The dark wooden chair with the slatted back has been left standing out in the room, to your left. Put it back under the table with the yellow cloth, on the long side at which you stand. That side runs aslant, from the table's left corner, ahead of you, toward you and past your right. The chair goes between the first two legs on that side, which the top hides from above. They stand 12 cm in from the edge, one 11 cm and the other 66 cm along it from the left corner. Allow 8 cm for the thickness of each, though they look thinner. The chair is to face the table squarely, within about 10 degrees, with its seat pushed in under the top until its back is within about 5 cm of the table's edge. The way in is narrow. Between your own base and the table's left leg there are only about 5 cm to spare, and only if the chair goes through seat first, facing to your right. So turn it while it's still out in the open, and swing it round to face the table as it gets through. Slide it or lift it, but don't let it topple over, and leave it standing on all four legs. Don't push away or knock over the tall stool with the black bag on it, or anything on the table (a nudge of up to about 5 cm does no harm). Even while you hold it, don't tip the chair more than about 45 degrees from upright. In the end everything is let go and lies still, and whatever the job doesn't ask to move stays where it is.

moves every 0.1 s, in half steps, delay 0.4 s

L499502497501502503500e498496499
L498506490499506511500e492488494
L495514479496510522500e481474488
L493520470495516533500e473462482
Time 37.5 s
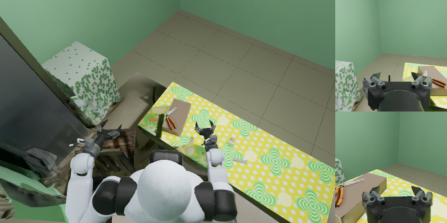C558 R561786412491528596599497510090e574778250 L427748386532529590594500467090e404754231

L493530456492524543500e466450479
L487544445486528551500e462440477
L479554434480532557500e459432480
L469562422474536561500e457426483
L453568410469536563500e455422487
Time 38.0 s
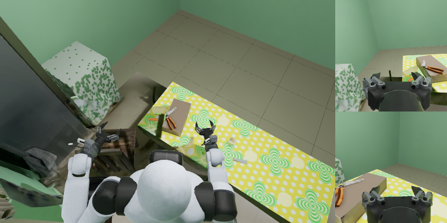C558 R561786412491528596599497510090e574778250 L426753379535540585587519455090e399747229

L436566404464536565500e457420492
L421560398460534563500e458422499
L407544400458530562500e462426505
L399528403458524557500e464430509
L400510414463520553500e469438514
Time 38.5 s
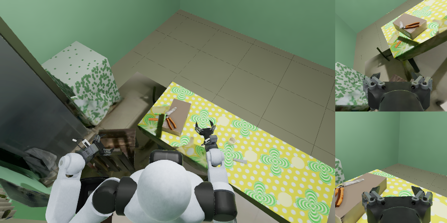C558 R561786412491528596599497510090e574778250 L416770358526577559549542424090e389730225

L405496426465516548500e473446513
L422488441471512539500e477458515
L441484462481508529500e485468513
L467488477488504516500e492482507
L487494491495502506500e496492504
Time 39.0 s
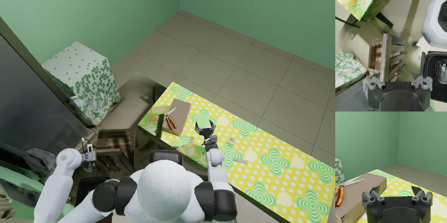C558 R561786412491528596599497510090e574778250 L391776334490597524513525404090e381714227

hold
hold
hold
hold
R505498498 L491518522500502496484
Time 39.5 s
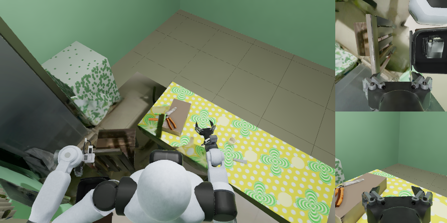C558 R561786412491528596599497510090e574778250 L383774328478596515506517402090e377708230

R511498496500502500500 L486536547501502489484
R515496496 L483544556500502487488e464464549
R510498498e537490498 L488528532499502493500e475454532
R515496496500504500500e542486496 L483528530498502495500
R517496493 L484536546501502489500
R518494491500504500500 L480546555500502487500
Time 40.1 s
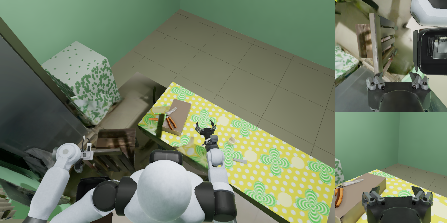C558 R563786411492528596600497509090e575778250 L381780337484597517506518402075e374707236

R516494495 L486530533499500493500e481478538
R519494494500504500500e519492494 L486528533499500493500e482474540
R527494491500506500500e524488492 L485536544498502490500
R529492490 L477544556499502488500
R517494493 L484530532499500493500
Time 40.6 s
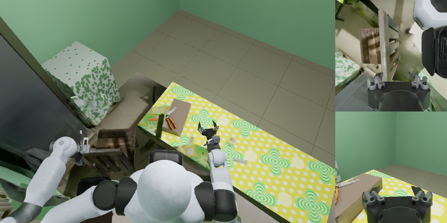C558 R568785410495528596600497506090e580776248 L377788347493598517505518402075e368702246

R523492494500504500500 L490540515501500498484
R529490492500506500500 L501560512500500500484
R533490492500508500500 L502572505497500501488
R532492489500508500500 L501572507
R532490489500508500500e517490488 L499574506
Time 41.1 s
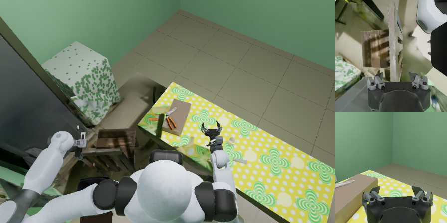C558 R573783408498528596600497503090e583774247 L374796356498598518505518402071e364699256

R532492489500506500500e521488490 L499572506
R537488489501506498500 L497544514
R545488486500508500500 L496516525
R549486486500510500500 L496500531
R550486485500510500500 L495498529
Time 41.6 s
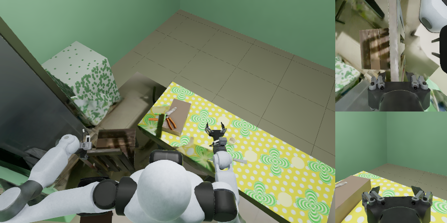C558 R582781406505528596600497496090e584773244 L375814359498598518505518402059e362697266

R549486486500510500500e515488487 L490498529500504500500
R550486485500510500500e519486489 L485494539503508499500
R547486486501508498500 L478490554504508500500
R547486486501510498500 L475486564506508501500
R549486486500510500500 L478484572506508501500
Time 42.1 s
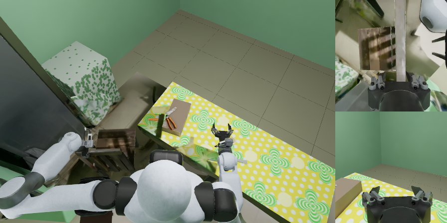C558 R592778403512529595599498488090e585771242 L374816363499599515504515401060e362696274

R549486486500510500500 L482482576506510501500
R545486486500508500500e518486491 L484480581508512502500
R540488486500508500500e522484491 L482478585509512500500
R532490489501506498500 L484478590507512499500
R523492494 L483478592507512499500
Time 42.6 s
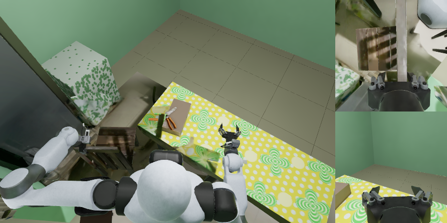C558 R605775399520528594598497480090e588769239 L367816372500599513495513401061e362696285

R513496497 L488480592507514499500
R505498498 L490480591507514499500
Re521486497 L490480591507512499500
Re526484497 L494480593508512497500
L498478593508512497500
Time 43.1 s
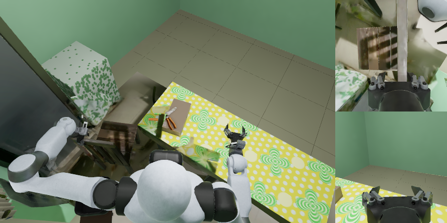C558 R611773398524528593597497476090e591767238 L361814388501599514484514402061e364695299

L500478594508512497500
L506482568506508496500
L510482565506506496500
Re525484499 L510484561506508496500
Re527482500 L511486563507508499500
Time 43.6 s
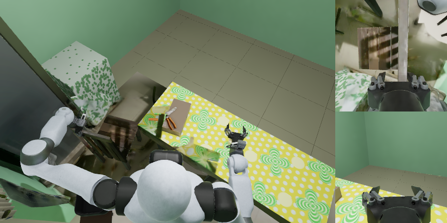C558 R611773397524528593597497476090e593765237 L357813401502599513474513404061e368695312

L515484555508504497500
L518486531506502496500
L518488513505502494500
L514490507504502496500
Re521486502 L512490504
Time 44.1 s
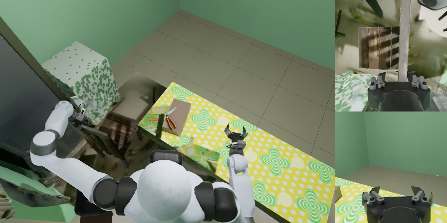C558 R611773397524528593597497476090e596764237 L355812410502599514470514406061e372696320

Re524486501 L509492500
L504494496
L501498494
L500500496
hold
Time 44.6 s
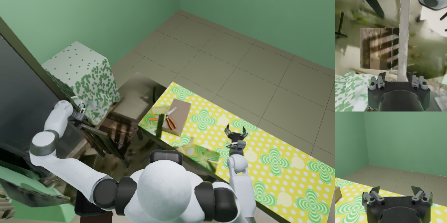C558 R611773397524528593597497476090e597763237 L357810409504599515469516406060e371696319

hold
hold
hold
hold
hold
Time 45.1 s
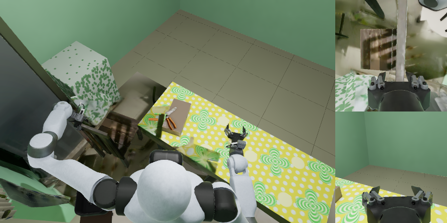C558 R611773397524528593597497476090e598762237 L356810408505599516469516406059e371695318

Le507476513
Le517452529
L497500496e527442540
L496498496e532444543
L498488508e537442547
L505476527508498497500e545440554
L500474527507498499500e554440558
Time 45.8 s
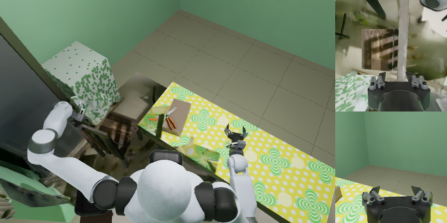C558 R611773397524528593597497476090e598762237 L357812408505599515469516406059e373690322

L492478516506498501500e564442565
L488482512e574444575
L485480513505496503500
L480476513505496503500
L483474516506496501500e547464541
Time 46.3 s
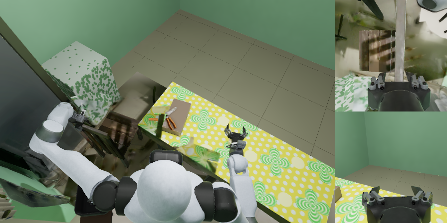C558 R611773397524528593597497476090e598762237 L358813407506599514468515407059e379683330

L486476515506496501500e546464543
L477472515505496503500
L474470516507496504500
L475470519507494504500
L487478513505496503500
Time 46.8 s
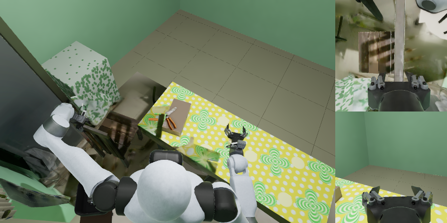C558 R611773397524528593597497476090e598762237 L360814406506599513467515407059e384679335

L487488505
L489494499
L496498500
hold
hold
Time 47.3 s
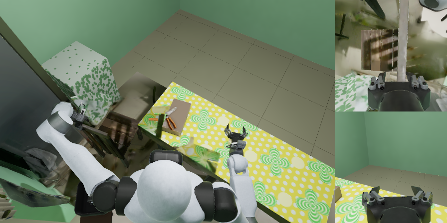C558 R611773397524528593597497476090e598762237 L357811409505599516469517406059e387677337

hold
hold
hold
L527500487496502500493
L552502472493502501493
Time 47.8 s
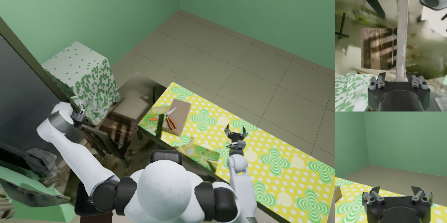C558 R611773397524528593597497476090e598762237 L357810409504598517469517406059e388675338

L563502467492504503494
L565504463490504502500
L566506461490504502500
L563504467492504503500e506476496
L563504462490504502500e508478497
L571504466491502500500
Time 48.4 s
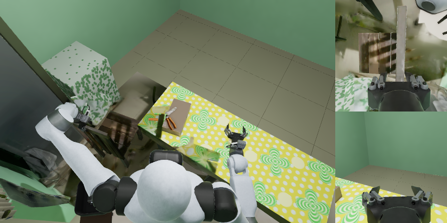C558 R611773397524528593597497476090e598762237 L367810403503599512467512406053e390670338

L567504468493502501500
L565504468493504501500
L567502464492504503500
L565502468492504503500
L535502466496502500500
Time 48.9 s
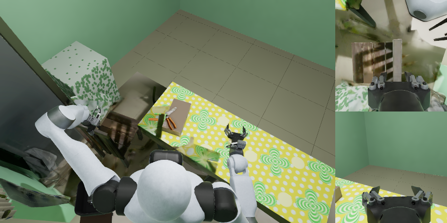C558 R611773397524528593597497476090e598762237 L383811395501600505465505406052e393664338

L503502463
L485500463498500499500
L488500470498502499500
L485500468497508501500
L479504456497512501500
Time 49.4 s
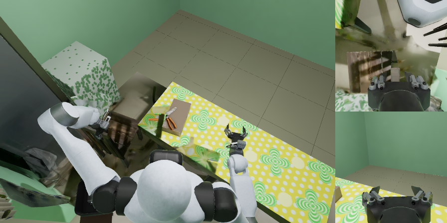C558 R611773397524528593597497476090e598762237 L393812387500600500463500407052e396660338

L473504446497514501500
L470504443495516502500
L465504440495518502500
L462504441497520501500
L458504437497522501500
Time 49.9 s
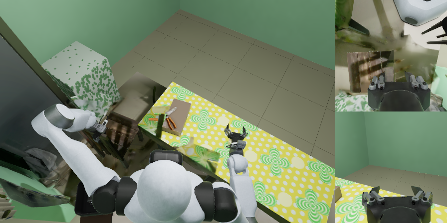C558 R611773397524528593597497476090e598762237 L390811382501600502455502411053e393657334

L452504434496522503500
L446504433496524503500
L443502436496526503500
L438502436496526503500
L435502438496526503500
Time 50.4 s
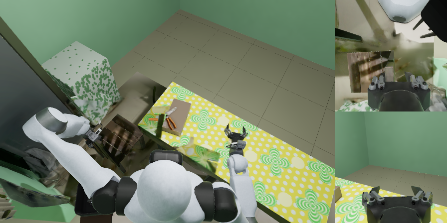C558 R611773397524528593597497476090e598762237 L381811369501600502436502423053e389655327

L432502444496524503500
L426502447496524503500
L422502455498526504500
L420500458498526504500
L418500462498526504500
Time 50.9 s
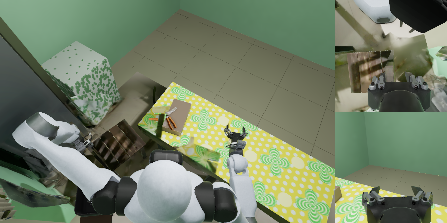C558 R611773397524528593597497476090e598762237 L370810357501600501420501440053e385654321

L418498468498526504500
L414498471500526504500
L410498473500526504500
L410500478500526504500e492522507
L408498483499526506500e492524512
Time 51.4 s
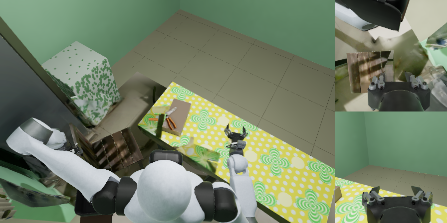C558 R611773397524528593597497476090e598762237 L355810349502600500408502462053e382656317

L406498487499528506500
L408498492499528506500
L436498495499516506500
L443496503502512505500
L451498505501516503500
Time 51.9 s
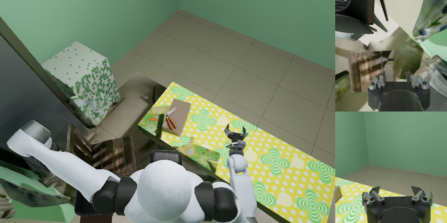C558 R611773397524528593597497476090e598762237 L336810344502600500401502489053e379661317

L445498502500516504500
L453498501500512504500
L481498502501504503500
L499498502
L506498501
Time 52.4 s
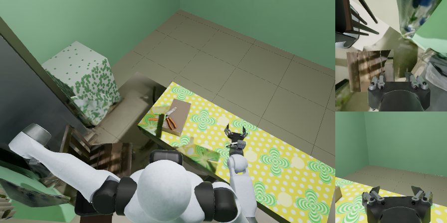C558 R611773397524528593597497476090e598762237 L326810344502600500400502501053e377665318

L509498500
L513500500
L516500499
L515500501
L509500500
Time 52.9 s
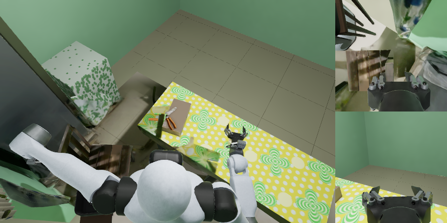C558 R611773397524528593597497476090e598762237 L325810344500600500400500503052e377666318

hold
hold
hold
hold
hold
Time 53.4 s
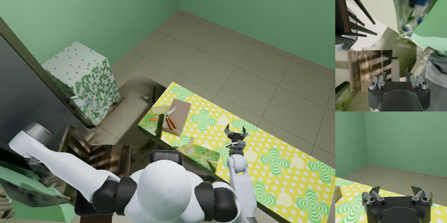C558 R611773397524528593597497476090e598762237 L328810344500600500400500503052e377665318

hold
L504506529501500494507
L506514559500500487507
L505516572500500487505
L500516572500498487500
L502516572501498485500
L498516568500498487500
L509510540501500494500
L522504515
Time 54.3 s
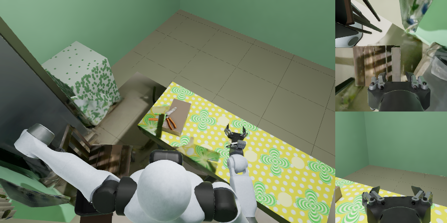C558 R611773397524528593597497476090e598762237 L331813358513599500401513502058e376674322

L533498501
L532498498
L536498495
L547498494497498496500
L561496494498496495500
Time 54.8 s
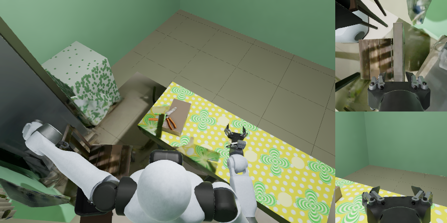C558 R611773397524528593597497476090e598762237 L334814365516599501401516502059e377680326

L569496496499496493500
L579494499502498492500e513464502
L583494499502498492500e516462504
L586494498500496491500
L589494497500496491500
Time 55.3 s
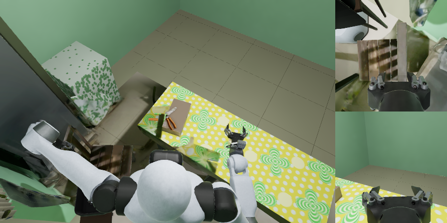C558 R611773397524528593597497476090e598762237 L341814363513599500401513500061e378673325

L590492498501496494500
L594492495501496494500
L597492497500496491500
L597492497500496491500
L595492498502496492500
